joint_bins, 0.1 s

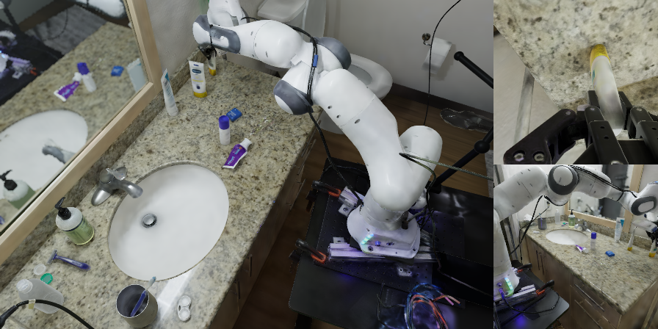R joints -17 59 -29 -58 33 131 -15, 725 -474 92, 29 -18 -94, 54 84 0, 24. Camera 213 603 1000, 19 -55 -81, -95 -32 0

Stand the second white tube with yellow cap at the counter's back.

128 129 127 129 127 128 129 132
